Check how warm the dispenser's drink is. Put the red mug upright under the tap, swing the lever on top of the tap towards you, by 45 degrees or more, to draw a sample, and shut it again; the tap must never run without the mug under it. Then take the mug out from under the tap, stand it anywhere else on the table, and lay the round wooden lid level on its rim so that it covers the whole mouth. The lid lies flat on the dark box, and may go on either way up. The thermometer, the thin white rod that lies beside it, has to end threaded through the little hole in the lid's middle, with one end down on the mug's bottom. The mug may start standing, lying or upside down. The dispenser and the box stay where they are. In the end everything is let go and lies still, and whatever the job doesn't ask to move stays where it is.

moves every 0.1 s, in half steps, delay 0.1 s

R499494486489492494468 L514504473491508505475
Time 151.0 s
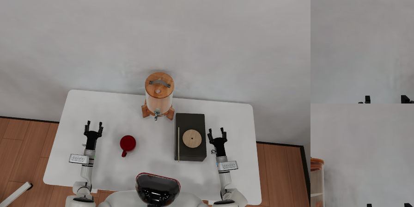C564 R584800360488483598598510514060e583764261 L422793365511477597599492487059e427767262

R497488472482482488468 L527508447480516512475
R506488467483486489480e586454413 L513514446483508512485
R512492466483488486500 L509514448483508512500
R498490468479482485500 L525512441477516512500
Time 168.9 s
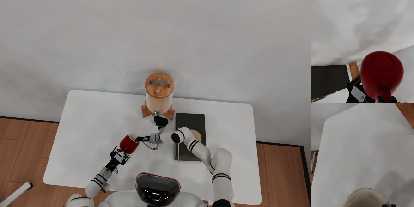C564 R477821348435574515576565509008e569746301 L464805332553523582422475557015e396746240

R504502501
R504502501
R504502501
R504502501
R504502501
R504502501
R503502503
R503504503 L499500502500500500515
R504504501 L499500502500500500515
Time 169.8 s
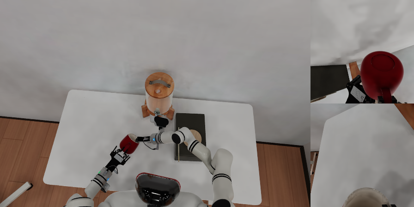C564 R477821348435574515576565509008e569746301 L464805333553523582422475557015e396746240

L500500500500500500511
R490492497 L502508494
R490492497 L502508494
R493494499 L503506497
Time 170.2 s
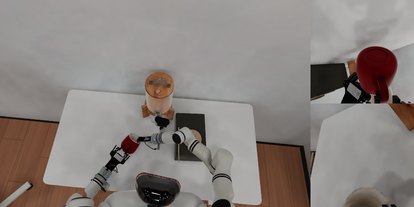C564 R479822349436575516577564509008e569746301 L464804333552522582421475557027e396746240

R494496501 L501504498
R497496500 L489496478
L478492464
L475492461
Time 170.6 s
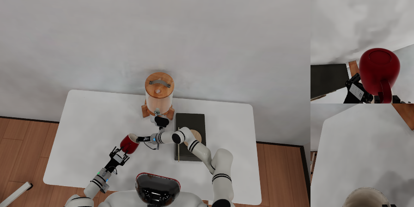C564 R478821348435575515576564509008e569746301 L463804330553522582422476557027e395744239

L485492480
L490494484
L490492481
L488494480
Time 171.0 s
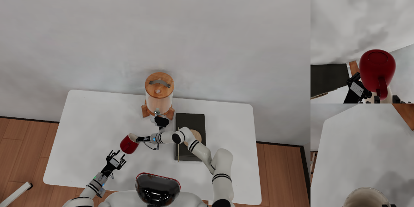C564 R478821348435575515576564509008e569746301 L459803326552523582422475557027e394741236

L491494485
L493494487
L493494487
L492494488
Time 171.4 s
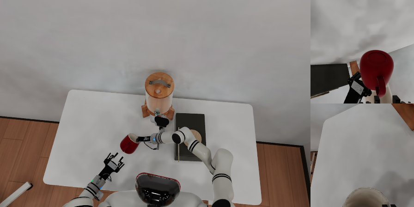C564 R478821348435575515576564509008e569746301 L457802322552523582422475557027e393739234

L493496489
L496496492
L498498496
hold
